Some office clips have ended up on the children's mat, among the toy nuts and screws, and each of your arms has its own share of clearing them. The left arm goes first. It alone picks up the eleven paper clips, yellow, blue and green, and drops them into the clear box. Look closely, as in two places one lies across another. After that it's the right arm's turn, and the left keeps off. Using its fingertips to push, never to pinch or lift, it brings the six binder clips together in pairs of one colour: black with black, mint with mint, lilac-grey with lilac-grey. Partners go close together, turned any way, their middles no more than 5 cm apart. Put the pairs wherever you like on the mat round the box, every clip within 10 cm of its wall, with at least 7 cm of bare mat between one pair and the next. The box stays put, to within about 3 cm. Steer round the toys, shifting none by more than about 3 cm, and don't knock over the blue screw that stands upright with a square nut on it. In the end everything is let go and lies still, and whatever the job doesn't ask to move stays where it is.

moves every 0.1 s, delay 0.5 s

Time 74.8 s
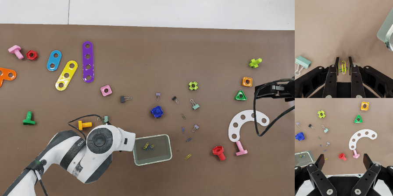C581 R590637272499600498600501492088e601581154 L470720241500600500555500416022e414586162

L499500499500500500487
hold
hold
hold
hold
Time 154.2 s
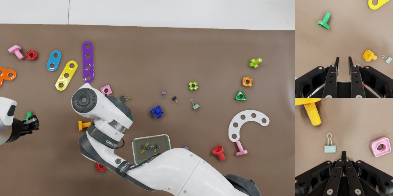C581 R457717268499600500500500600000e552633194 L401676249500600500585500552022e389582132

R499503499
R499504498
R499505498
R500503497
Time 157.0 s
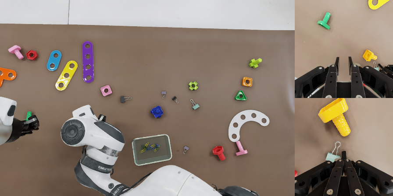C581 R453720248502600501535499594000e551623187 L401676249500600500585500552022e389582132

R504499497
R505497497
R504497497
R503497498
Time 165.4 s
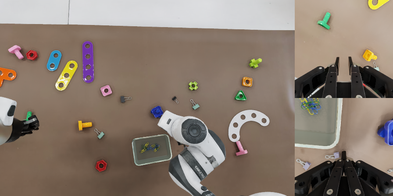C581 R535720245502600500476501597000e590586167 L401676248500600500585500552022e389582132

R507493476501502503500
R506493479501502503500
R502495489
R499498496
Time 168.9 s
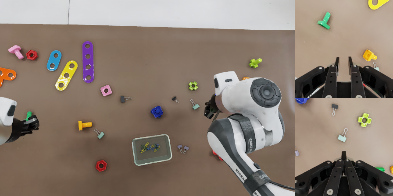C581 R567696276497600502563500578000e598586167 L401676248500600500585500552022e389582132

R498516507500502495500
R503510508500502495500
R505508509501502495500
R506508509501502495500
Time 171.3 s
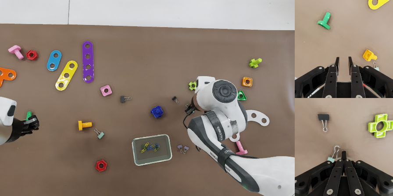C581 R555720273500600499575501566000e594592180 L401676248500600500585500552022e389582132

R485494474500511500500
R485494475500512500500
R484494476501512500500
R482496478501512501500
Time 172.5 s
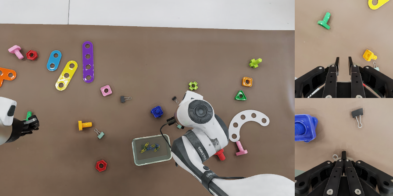C581 R535720259500600500594500535000e588590175 L401676248500600500585500552022e389582132

R473498490500514500500
R472499492500514500500
R471500494499514500500
R471501496499514499500
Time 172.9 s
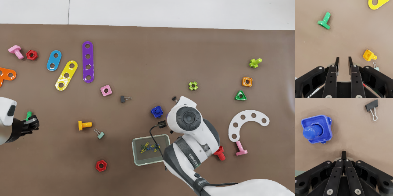C581 R528720255500600500597500523000e586590174 L401676248500600500585500552022e389582132

R471502497499514499500
R471502499499514499500
R472502500498514499500
R474501501498514498500
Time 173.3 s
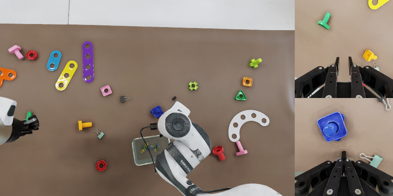C581 R519719252499600501600501508000e583591173 L401676248500600500585500552022e389582132

R476501503498513498500
R481501504499511498500
R485501504499508498500
R492501503499505498500
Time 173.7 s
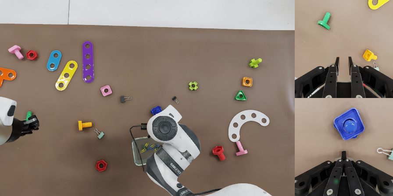C581 R509719250498600501600502494000e580593175 L401676248500600500585500552022e389582132

R498501502499503498500
R501500502
R503500501
R503499500
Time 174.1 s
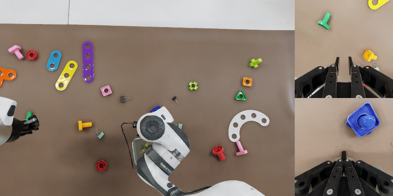C581 R502719251499600501598502482000e577595177 L401676248500600500585500552022e389582132

R503499500
R502499500
hold
hold
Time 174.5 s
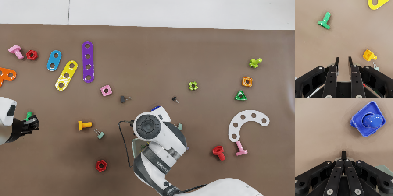C581 R501720251499600501598501479000e576596178 L401676248500600500585500552022e389582132

hold
hold
hold
hold
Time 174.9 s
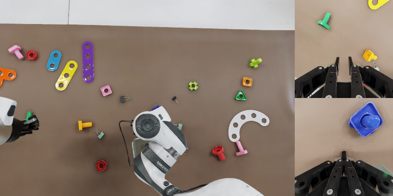C581 R502719251500600500598500479000e576596178 L401676248500600500585500552022e389582132

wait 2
R503484498
R507468495
R493454505500494500500
R479443513500489501500
R458448526499481501500
R442460536499474502500
R430482545498470501500
R422503553498468501500
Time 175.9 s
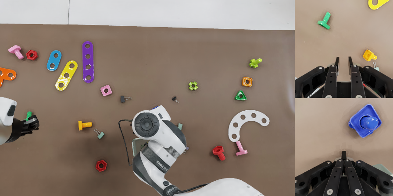C581 R502716252501600500598499479000e575596178 L401676248500600500585500552022e389582132

R423526553497470501500
R427539551497474502500
R446536538497482502500
R465538529498489503500
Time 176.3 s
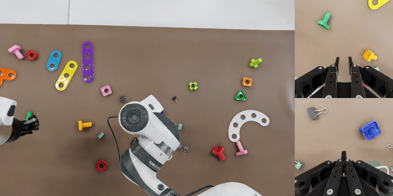C581 R490699260502600502600498500000e571601180 L401676248500600500585500552022e389582132

R481537521498493503500
R492528515499494503500
R498521511499495502500
R499511508500496502500
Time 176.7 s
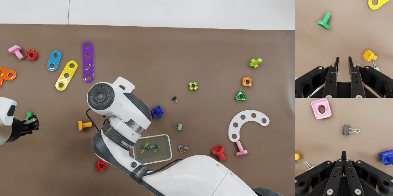C581 R471706273503600501597497525000e560619191 L401676248500600500585500552022e389582132

R498505506500496502500
R496500504501496503500
R495498503501496503500
R495497503501496503500
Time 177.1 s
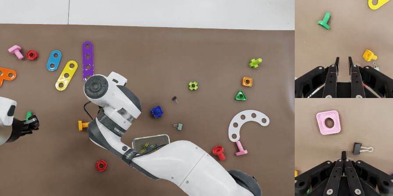C581 R468718278502600499596498528000e554634196 L401676248500600500585500552022e389582132

R495498502500496503500
R495498502500496503500
R495498502500496503500
R497496500500497503500
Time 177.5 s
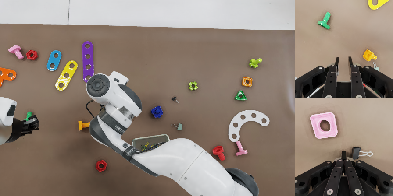C581 R469720279503600499596498528000e553636197 L401676248500600500585500552022e389582132

R501494496500498502500
R506495495
R511496495
R518496496498501501500
R523495498498504500500
R526495498498507500500
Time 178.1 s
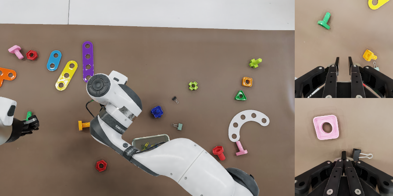C581 R468720280501600501595499531000e554636197 L401676248500600500585500552022e389582132

R527495497498510501500
R527496496498512501500
R528496494498513501500
R528496493497514501500
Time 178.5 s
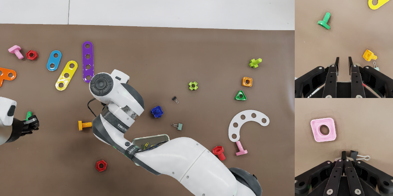C581 R471720282501600502595499530000e556634198 L401676248500600500585500552022e389582132

R528496492497515501500
R529496492497515501500
R529496492498515501500
R530496491498515501500
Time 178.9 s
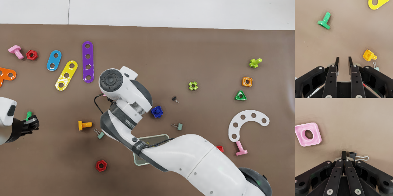C581 R478720285501600502597499523000e559630199 L401676248500600500585500552022e389582132

R530496490498515501500
R530496488497515501500
R530496488497516501500
R530496487498516501500
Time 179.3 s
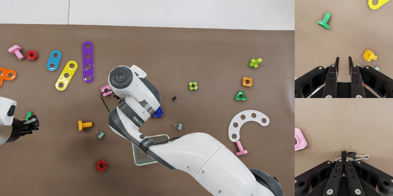C581 R485720287501600502599499511000e563626199 L401676248500600500585500552022e389582132

R530496487498516501500
R531496486498515501500
R531495485498515502500
R531495485498516502500
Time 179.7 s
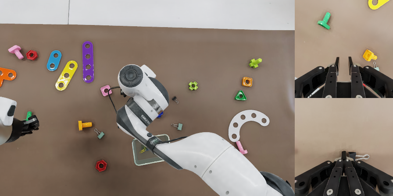C581 R493720288501600501600499498000e567621198 L401676248500600500585500552022e389582132

R531495484498516502500
R531495483498516502500
R530495482498516502500
R530495481498516502500
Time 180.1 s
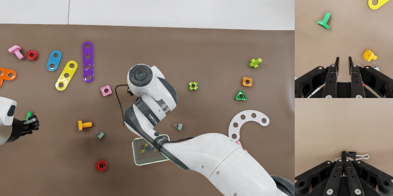C581 R500720288502600501599499488000e570617197 L401676248500600500585500552022e389582132

R530495481498516501500
R530495480499516501500
R530495479499516502500
R529495478499516502500
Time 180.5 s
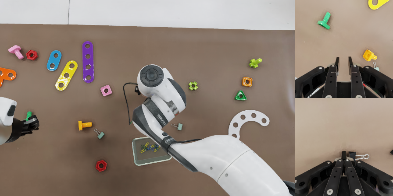C581 R507720287501600501597499476000e573612195 L401676248500600500585500552022e389582132

R530495478498516502500
R530495477498516502500
R529495477499517502500
R529495477499517502500
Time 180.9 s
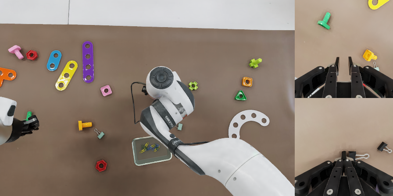C581 R515720285502600501593499464000e576608193 L401676248500600500585500552022e389582132

R528494476499517502500
R528494475499516502500
R528494474499516503500
R527494473499516503500
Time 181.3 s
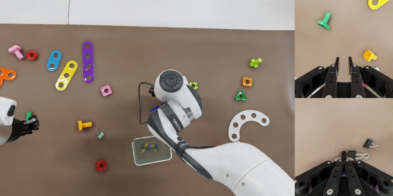C581 R522720282502600501589499454000e578604190 L401676248500600500585500552022e389582132

R527495473499516503500
R523494475499515502500
R520494477499514502500
R512497484499511502500
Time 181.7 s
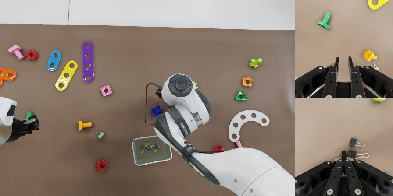C581 R529720278502600501582499442000e581600186 L401676248500600500585500552022e389582132

R506500491499508502500
R504501493499506503500
R503500494500506503500
R503500494499505503500
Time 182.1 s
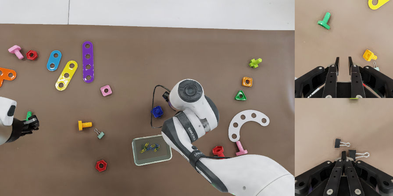C581 R534720275502600500576498435000e583597183 L401676248500600500585500552022e389582132

R503500493499505502500
R503500493499505502500
R503500493499505502500
R503499494499504502500
